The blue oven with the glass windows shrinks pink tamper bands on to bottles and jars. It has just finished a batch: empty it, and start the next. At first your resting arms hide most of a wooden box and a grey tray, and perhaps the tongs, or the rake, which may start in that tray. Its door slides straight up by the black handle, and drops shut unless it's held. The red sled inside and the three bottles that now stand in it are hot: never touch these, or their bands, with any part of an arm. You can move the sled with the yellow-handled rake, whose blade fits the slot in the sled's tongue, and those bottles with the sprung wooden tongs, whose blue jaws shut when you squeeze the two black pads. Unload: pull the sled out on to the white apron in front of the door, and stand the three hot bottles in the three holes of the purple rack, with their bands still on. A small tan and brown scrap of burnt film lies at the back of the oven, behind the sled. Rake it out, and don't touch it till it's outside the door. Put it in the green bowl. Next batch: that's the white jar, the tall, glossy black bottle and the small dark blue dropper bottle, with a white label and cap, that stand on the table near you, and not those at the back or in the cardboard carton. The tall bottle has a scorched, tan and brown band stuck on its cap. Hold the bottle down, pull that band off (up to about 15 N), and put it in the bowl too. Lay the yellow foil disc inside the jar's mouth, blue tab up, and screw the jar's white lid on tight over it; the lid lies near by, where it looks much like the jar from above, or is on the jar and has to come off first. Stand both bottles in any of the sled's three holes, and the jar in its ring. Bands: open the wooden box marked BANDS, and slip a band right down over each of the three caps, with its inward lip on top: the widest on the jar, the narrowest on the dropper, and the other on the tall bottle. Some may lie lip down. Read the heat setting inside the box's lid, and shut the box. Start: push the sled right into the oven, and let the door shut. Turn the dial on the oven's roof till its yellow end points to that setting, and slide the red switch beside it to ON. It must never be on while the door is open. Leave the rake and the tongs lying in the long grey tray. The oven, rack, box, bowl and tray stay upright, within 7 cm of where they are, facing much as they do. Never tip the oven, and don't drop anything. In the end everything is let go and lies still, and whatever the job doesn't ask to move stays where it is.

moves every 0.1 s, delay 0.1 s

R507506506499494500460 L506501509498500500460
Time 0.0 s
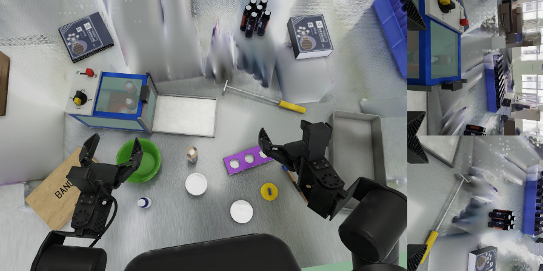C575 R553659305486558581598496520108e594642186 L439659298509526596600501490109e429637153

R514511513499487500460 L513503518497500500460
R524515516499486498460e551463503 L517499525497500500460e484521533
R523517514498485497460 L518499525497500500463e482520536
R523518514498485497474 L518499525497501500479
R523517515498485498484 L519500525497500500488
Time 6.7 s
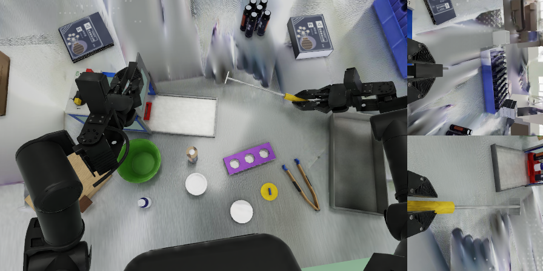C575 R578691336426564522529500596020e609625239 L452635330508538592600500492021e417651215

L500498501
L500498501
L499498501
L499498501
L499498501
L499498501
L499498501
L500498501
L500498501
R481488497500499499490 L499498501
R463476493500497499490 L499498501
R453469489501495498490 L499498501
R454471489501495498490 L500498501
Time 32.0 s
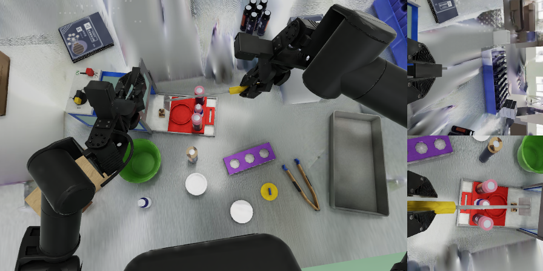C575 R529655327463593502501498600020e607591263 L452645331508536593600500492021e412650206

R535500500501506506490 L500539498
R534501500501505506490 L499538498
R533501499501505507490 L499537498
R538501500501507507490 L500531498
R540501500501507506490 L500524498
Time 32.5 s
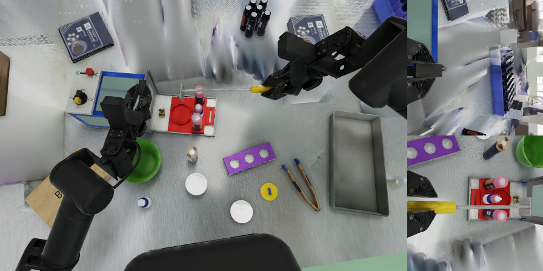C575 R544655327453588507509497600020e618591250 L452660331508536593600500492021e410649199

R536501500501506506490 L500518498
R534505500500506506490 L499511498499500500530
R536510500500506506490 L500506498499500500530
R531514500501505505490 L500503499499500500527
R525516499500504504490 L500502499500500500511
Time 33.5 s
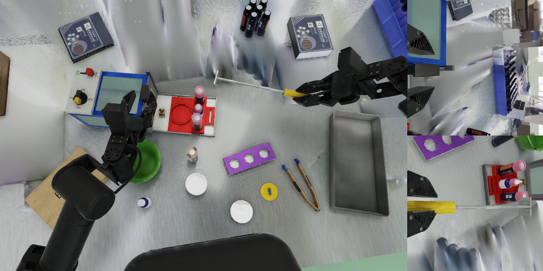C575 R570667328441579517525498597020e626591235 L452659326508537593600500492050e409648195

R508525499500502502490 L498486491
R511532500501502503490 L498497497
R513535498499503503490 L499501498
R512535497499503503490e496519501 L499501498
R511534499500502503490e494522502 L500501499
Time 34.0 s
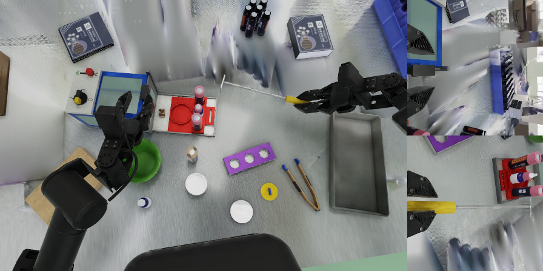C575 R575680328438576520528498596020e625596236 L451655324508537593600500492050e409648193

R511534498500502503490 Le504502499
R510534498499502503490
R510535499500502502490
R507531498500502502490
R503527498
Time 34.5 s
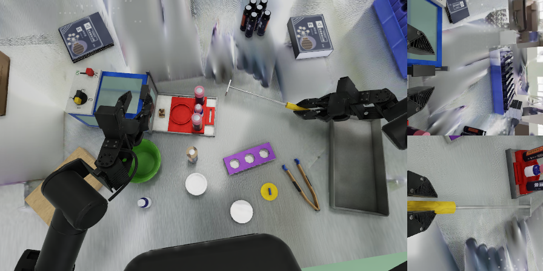C575 R581697328435573522531499595020e621605238 L451656324507537593600500492050e409648193

R500524500
R498521500
R499517499
R499509499500500500521
R499503499500500500521
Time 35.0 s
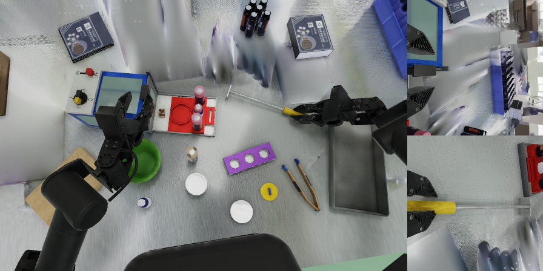C575 R581705328435573522532499595021e618611240 L451656324507537593600500492050e409648193

R498500500500500500518
R499501500500500500508
hold
hold
hold
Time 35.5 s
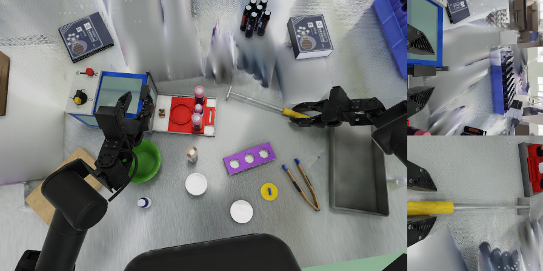C575 R581705328435573523532499595040e618611240 L451656324507537593600500492050e409648193

hold
R499494500
R499488500
R501483500
R501482501
R501483501
R500486501
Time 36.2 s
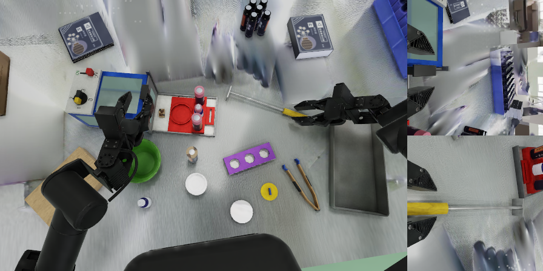C575 R580699327435573522532500595040e620607238 L451656324507537593600500492050e409648193

R501489501
R500491501
R501491501
R500491501
R501491501
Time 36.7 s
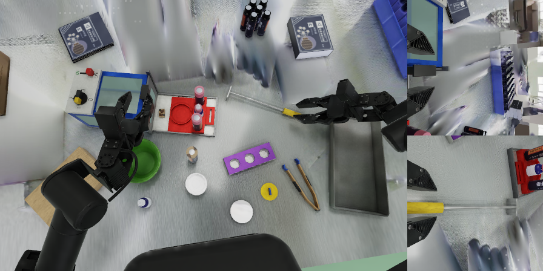C575 R581695328435573522532499595040e622605237 L451656324507537593600500492050e409648193

R500493500
R501496500
hold
hold
hold
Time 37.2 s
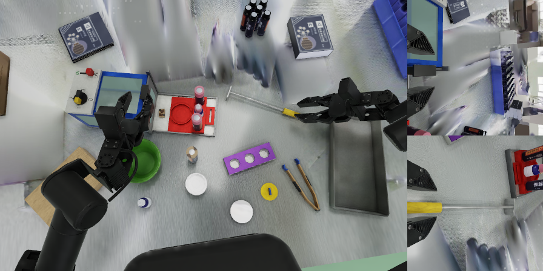C575 R580693328435573522532499595040e624602235 L451656324507537593600500492050e409648192

R501490488499503499530 L495500492499500502485
R501482476498506498530 L490500484499500503484
R502481469497506497523 L488501481499500503488
R501489465497508497509 L486502476499501504495
R501495461496510497500 L484501471498501505500
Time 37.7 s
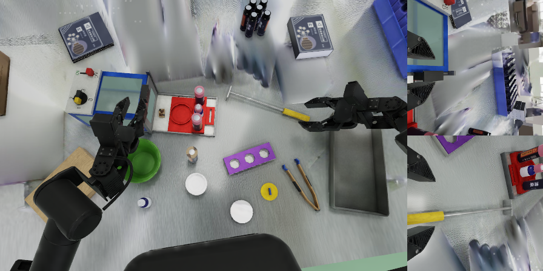C575 R581686319440575528542500591069e628591227 L447656317506538592600504491035e406644185

R501498459495510497500 L483501471498500505500
R500500461496510496500 L483501470498500505500
R501502460496511496500 L481501468498501505500
R500503463495510497500 L483502471498501505500
R501503463495510497500 L483502471498500505500
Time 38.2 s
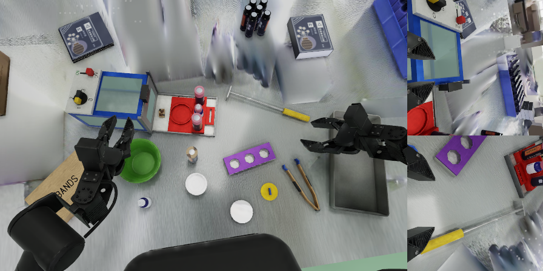C575 R583685301451580534560502580070e631576216 L439656302504541591599512490035e399632170

R500503462496511497500 L483502468498501505500
R501504463496510497500 L484502471498501505500e489461469
R500506463496510497500 L483506470497500507500e490460473
R501506462496511496500e496478494 L483507469497501508500
R500506464496510497500e496481496 L486508471497501507500
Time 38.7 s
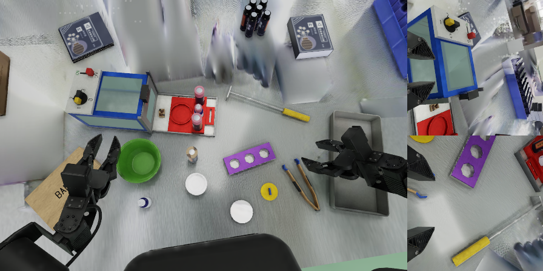C575 R584687287462584538573502568070e631567210 L432656289501544590597521489035e396617157

R500506465495509497500 L486510473496501508500
R500506465496510497500 L486512473496501510500
R500506463496511497500 L485515473495501512500
R500507463496511498500 L486518473495501512500e492469496
R500506463496511498500 L487519474495502513500e490472501
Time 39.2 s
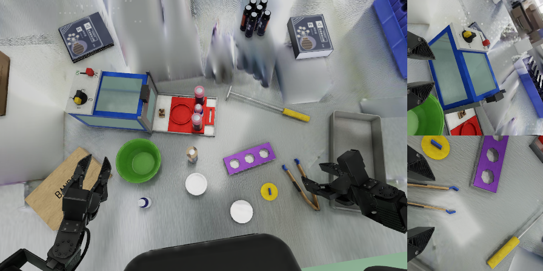C575 R585689269476589540586500551070e629559207 L423661275493549587591539486035e395600148

R500506463495511497500 L488521473494502514500
R499504476497506498500 L488521474494501514500
R498502491 L489521475494502513500
L489521476495502513500
L489520475495502513500
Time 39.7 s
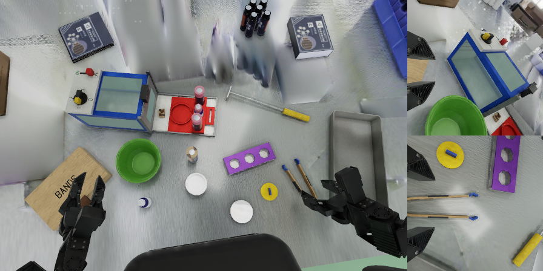C575 R585691260482590539590500543070e628558206 L416670264482552583578560480035e391591149

L490521475494502513500
L489520475494502513500
L490519476495502513500
L490519476495501513500
L491519478495501511500
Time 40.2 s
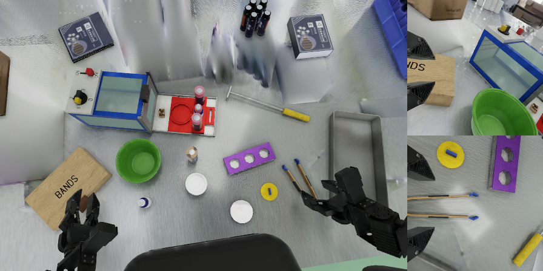C575 R585691260482591538590500543070e628558206 L410679252470554579561574472035e388590152

L493515483496502509500
L494512486497502508500
L497507492499501505500
L498506494499501504500
L497505494499501504500
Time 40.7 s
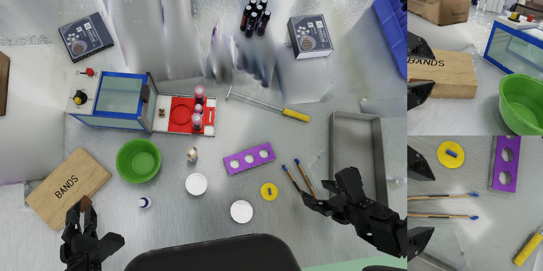C575 R585691260482591538590500543070e628558206 L407684245465553577550580468035e387592154

L497506493499500504500
L497505494499500503500
L498505496499501503500
L498504496499501503500
L498505495499501503500
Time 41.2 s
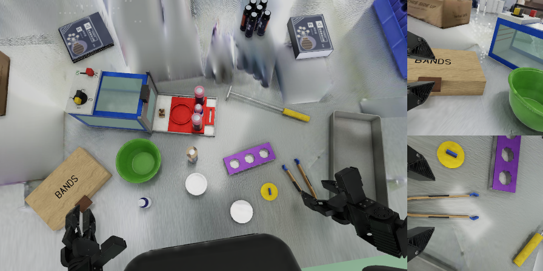C575 R585691260482591538590500543070e628558206 L405686242462553576545582465035e387594154

L498503496
L499502498
hold
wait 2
R497513505 L504512502500501501500
R495527511 L508524502500502501500
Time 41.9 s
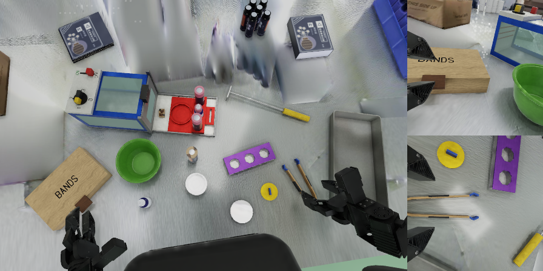C575 R585692261483591539590499543070e629561207 L405689241462552576543583465035e387596155

R492530512499499501500 L509527503500503500500
R494526509 L502519507
R497523507 L495513510
R498519504 L490508512
R498515502 L487506513
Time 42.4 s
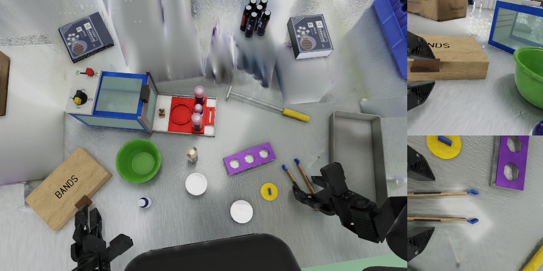C575 R583704264482591538590500544070e631572212 L405697244464553577542583463035e387603157

R498508501500500500471 L486504514
R499503501500500500471 L487504513
R499501500500500500477 L490499509499500499500
R499500500500500500492 L493493507497499498500
L496484504495499496500
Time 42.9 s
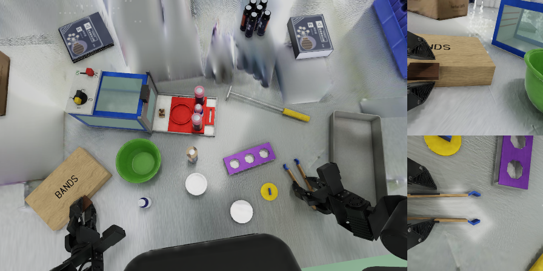C575 R583707265482591538590500544044e632576213 L399699249464554576543582462035e386601159

L498478504493498494500
L495469506491498493500
L492463508491498492500
L492470507494498495500
R500495500 L489472508494498496500
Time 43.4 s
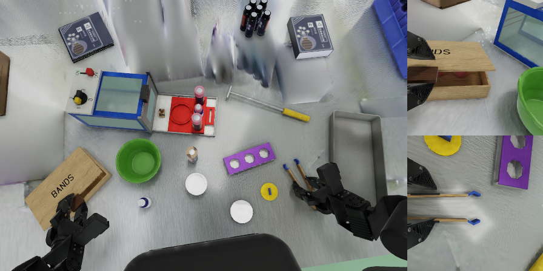C575 R583707265482591538590500544044e631575213 L397686251470570565555569452035e384589157

R500491500 L488472510491498494500
R500478501 L483466516491498494500
R500469502 L481466519491498494500
R501461503 L477467523492498494500
R501458503 L476469525493498494500
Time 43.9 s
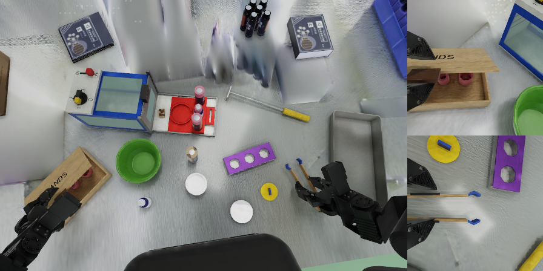C575 R583697264482591537590500544044e631567210 L392674255480586548566548442035e384585156

R501473503 L473472527492498494500
R500490503e497489500 L472474528491498494500
Re499496504 L480482521495499497500
L481487519495499497500
L481490518491499494500
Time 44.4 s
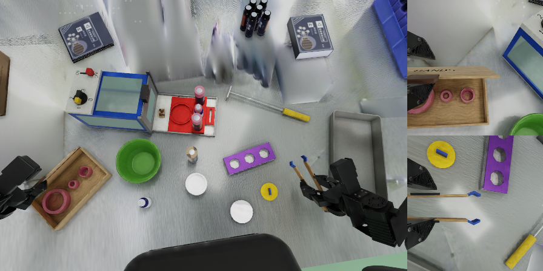C575 R583690265482591538590500544044e629560208 L382666263488593535571533438035e378586167

R501499501 L474489525490498494500
R501499501 L473492524490499493500
L472496525490499493500
L470499525489499493500
L477501520491499495500
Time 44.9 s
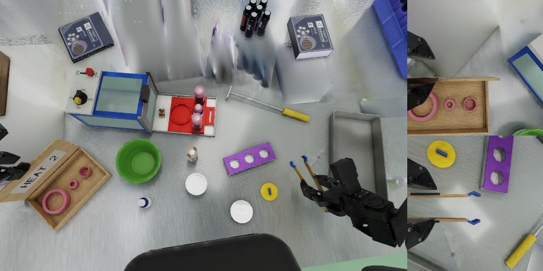C575 R583690265482591538590500544044e629559208 L370662274500599517575511434035e371583184

L481503515496499498500
L486504513498500499500
L487500511
L488497511
L490486509
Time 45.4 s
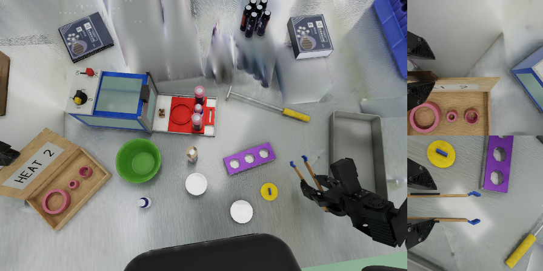C575 R583690265482591538590500544044e629559208 L362663281504599511575504434035e369583195

L493478507
L496483506
L500484502
L503483499
L503482499
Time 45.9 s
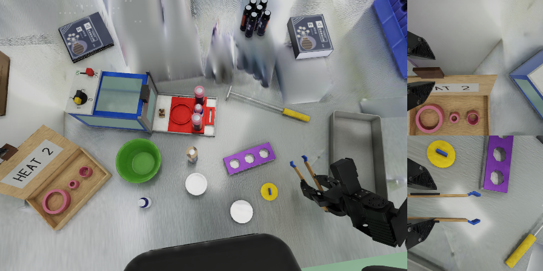C575 R583690265482591538590500544044e629559208 L360654283504599510575504434035e369582197

L502486498
L502489499
L501491499
L501491499
L501492499
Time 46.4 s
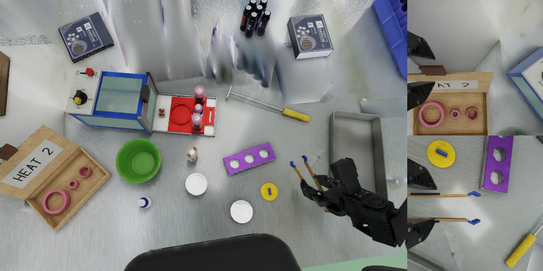C575 R583690265482591538590500544044e629559208 L361650282504599510575504434035e369582196

L501492499
L501492499
L500494499
L500497500
hold
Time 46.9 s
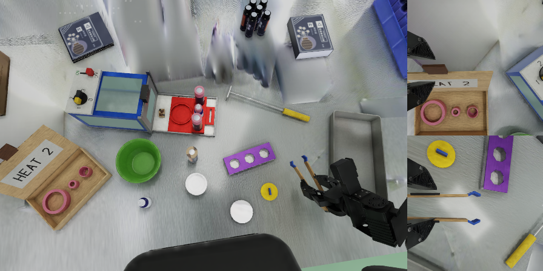C575 R583690265482591538590500544044e629559208 L361647282504599510575504434035e369581196

hold
hold
R492491509500497501500 L509501501499502500518
R483481517500493500500 L517504502499505501518
R479476524502492500500 L522506503499508502514
R476479526502491500500 L525508502498509503505
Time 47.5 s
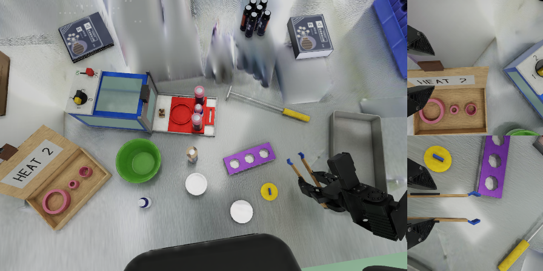C575 R578685269479591536587500550044e629560209 L366647282503599510571505430051e369582197

R475482527501490500500 L529509502498510503500
R480487521501492501500 L522507501499507502500
R480493523502491501500 L524508501498508502500
R477499524501489500500 L530509502498511503500
R474498526501489500500 L534510502498512503500
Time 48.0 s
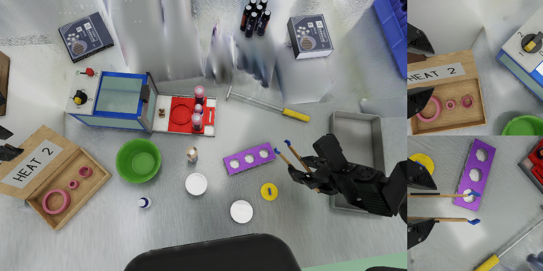C575 R567681279474591532577500563044e630567214 L379650284499600508559507420051e369582201

R474497527501489500500 L533510502498511503500
R473498528501488501500 L535511502498512503500
R475498527502489501500 L533510501497511503500
R475501527501490501500 L533510501497511503500
R473503527501488501500 L535511502498512504500
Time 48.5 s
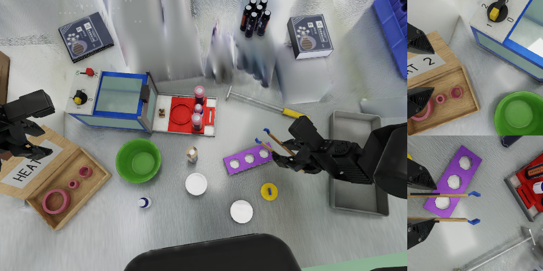C575 R557681289469591526565500576044e630583224 L393654286494600506544508411051e369583209

R474502526501489501500 L533510501498511503500
R475505525501490501500 L533511500497511503500
R474508526501489501500 L534511502497512503500
R476508522500489500500 L533510501498511503500
R476509522500489500500 L532508502498511503500
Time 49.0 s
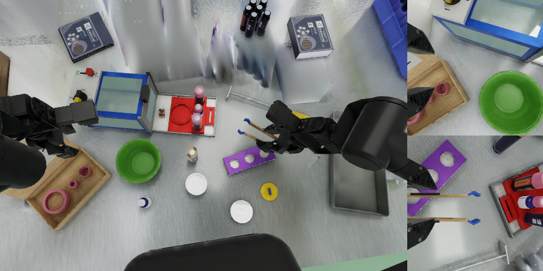C575 R544685301463591519546501589044e623601237 L410658288489599504524507403051e373586224

R474511524501488500500 L535509502498512504500
R476512521500490501500e481520521 L532509502498511503500
R476512521500489501500e480517521 L532509501498511503500
R475513523500488500500 L533509503498512504500e520492536
R477512520500489500500 L532509502498511504500e521491535
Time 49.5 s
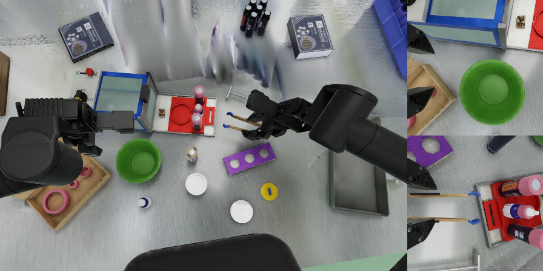C575 R532691312459591511527501596044e614610248 L427663289484599504504504400051e379586239

R478510521501490500500 L529506503499511504500
R480511521501490500500 L528507503498510503500
R485507513500494500500 L518505502499507502500
R489506512500495499500 L515505501499506502500
R488506512500494499500 L516506501499506503500
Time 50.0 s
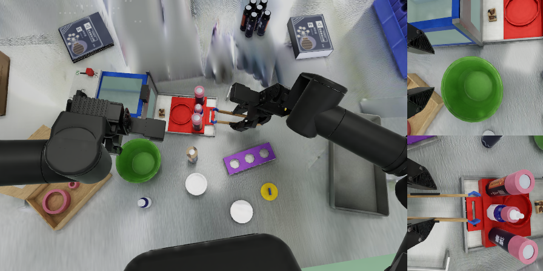C575 R524695319458591506514500599044e606613256 L438665291480598505491503400051e387584251

R487506513500494500500 L518505502499506502500
R490505510500496500500 L513504501499504502500
R496502506 L510504500499503501500
R498500502 L508504500499503501500
L507503500499503501500e508496507
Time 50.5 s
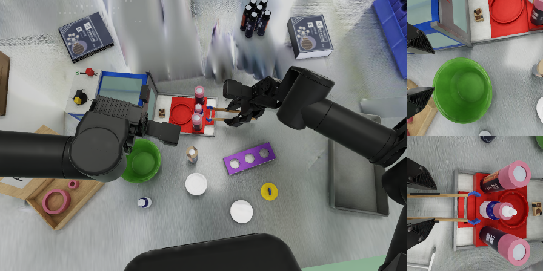C575 R520697323458591503508501600044e601614260 L445667292478597505483501402051e394584258

L507503500499503501500e509495508
L507501501500503501500
L507502501500503501500
L506502500
L503502500
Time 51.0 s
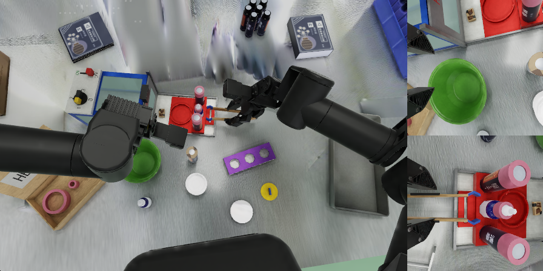C575 R520697323458591503508500600044e601614260 L448668292477597505478500402051e397583260

hold
hold
hold
R494500502
R489500503
R487500503
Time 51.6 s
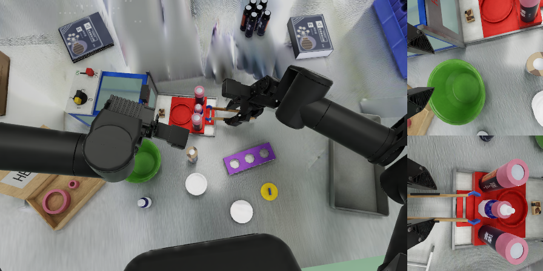C575 R519697324458591503507500600044e600614261 L449668292477597506478500402051e397583261

R488500502
R488500502
R488500501
R489500502
R489500502
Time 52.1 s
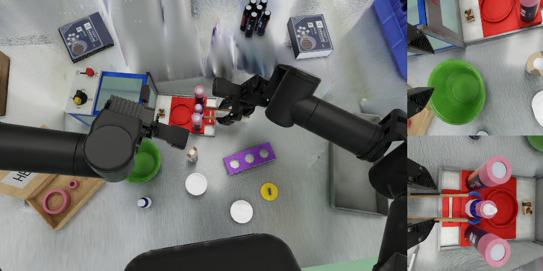C575 R512697324458591502507501600044e595615264 L448668292477597505478500402051e397583261

R493500501500500500476
R497500500500500500476
R501501501500500499481
R500501499500500500486
R499500499500500500486
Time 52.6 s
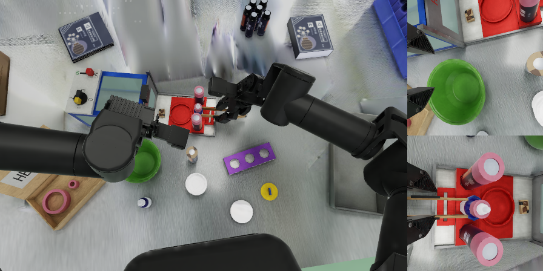C575 R510697325458591503507500600035e593615265 L448668292477597505478500402051e397583261

R500500499500500500486
R500493499
R500485499
R502479500
R505477500
R524474498
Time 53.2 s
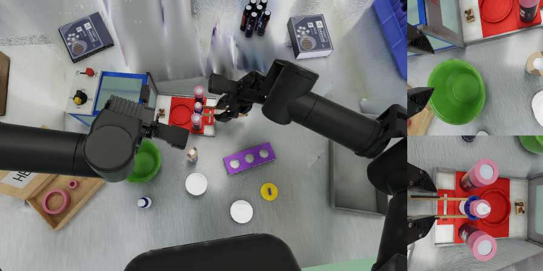C575 R511692324459591502507501600035e595613265 L448668292477597505478500402051e397583261

R541470498
R532480501
R511492502
R498499499
hold
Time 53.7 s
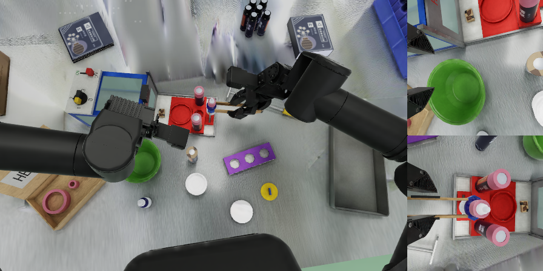C575 R521683324459591503507500600035e605607260 L448668292477597505478500402051e397583261

hold
R507487481500501500490
R514475463500503500490
R517475462501503500490
R515482467501503500490
R512489475
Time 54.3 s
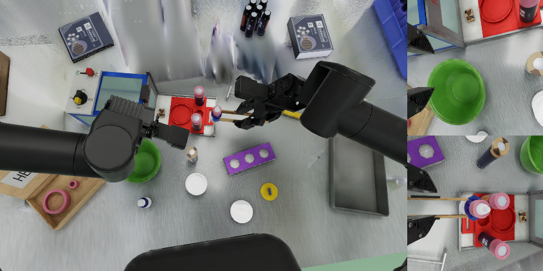C575 R526676312458591504511500599035e612604254 L448668292477597505478500402051e397583261

R512496475500503500490
R514501471500504499490
R514503468499503499490
R513508470500503500490
R514514470500504500490
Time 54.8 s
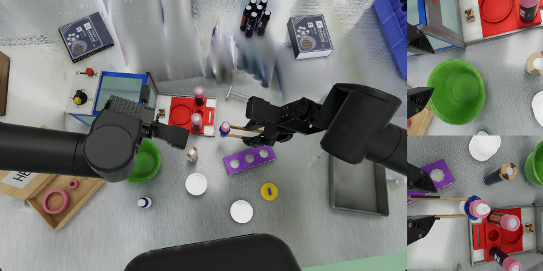C575 R532675297459591508517499599035e620600243 L448668292477597505478500402051e397583261

R514516470499504499490
R513516470499503499490
R512516471500503500490
R513515472499503499490
R509511481
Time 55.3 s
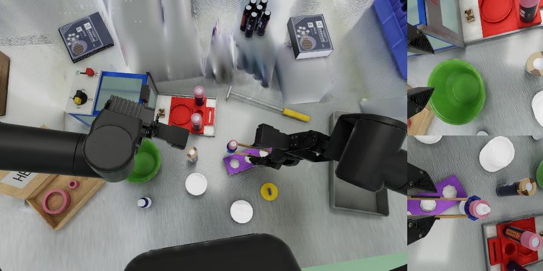C575 R538682283460591510523499597035e626596233 L448668292477597505478500402052e397583261

R506509485499502500490
R506508486
R508509485
R506508488499501499490
R504505493
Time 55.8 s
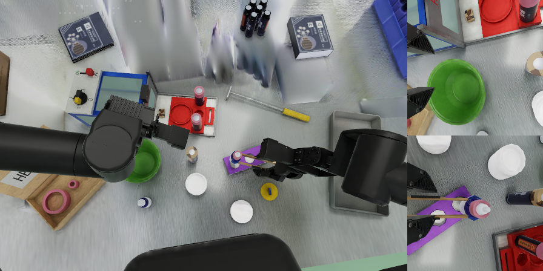C575 R541686278460591510525500597035e628593229 L448668292477597505478500402052e397583261

R502505495
R502507498
R502508498
R501508499
R500507498
